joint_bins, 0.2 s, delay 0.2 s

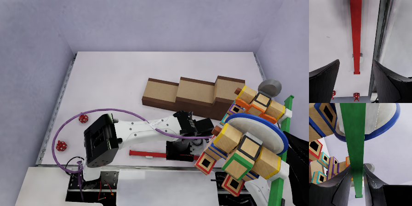R joints 7 22 93 -60 -43 -61, 6 -208 488, 63 76 14, 20 -33 92, 18. L joints -74 112 90 -68 2 20, 104 -14 83, -3 -1 -100, -100 6 3, 58. Camera -110 32 836, 51 2 -86, 1 -100 -2

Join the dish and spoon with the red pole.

128 128 128 128 128 128 0 127 128 123 134 127 127 178
